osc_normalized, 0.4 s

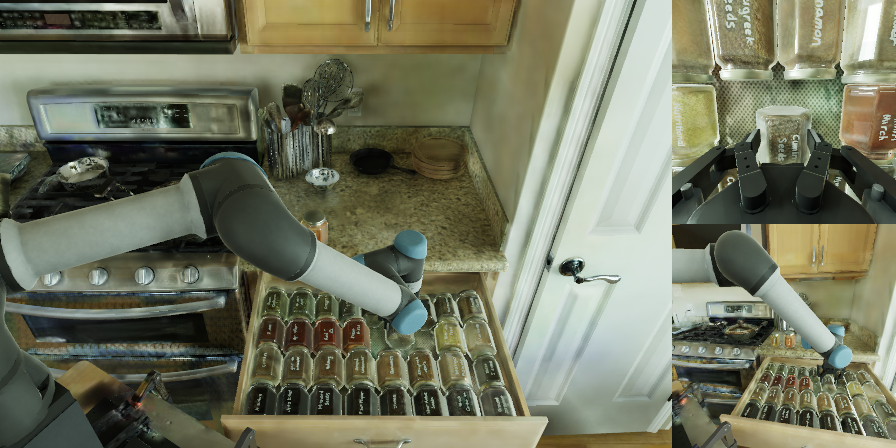R 734 -345 -90, 0 1 -100, -50 87 1, 58. Camera -99 -640 917, 68 40 -61, 51 -86 0

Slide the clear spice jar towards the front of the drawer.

[-0.018, -0.014, -0.001, 0.000, 0.000, 0.000, -0.36]
